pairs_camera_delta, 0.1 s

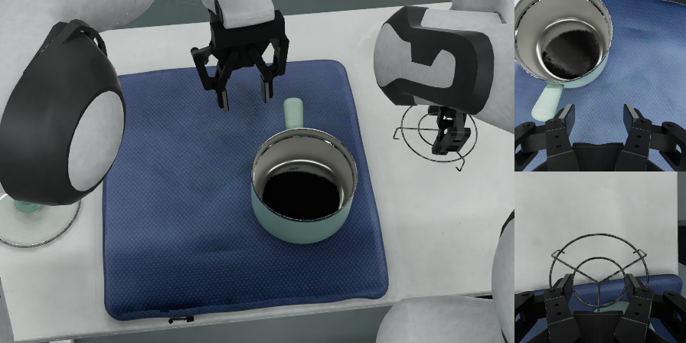R 255 -62 951, 0 49 87, -4 87 -49, 56. L -18 -111 996, 7 75 65, -97 22 -15, 53. Camera 984, 0 -49 -87

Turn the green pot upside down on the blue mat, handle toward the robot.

R: position x=+25 y=-7 z=+1 rotation rx=+0.2 ry=-0.1 rz=-0.3 grip=-40 | L: position x=+19 y=-14 z=+3 rotation rx=-1.5 ry=+1.7 rz=+2.9 grip=-1
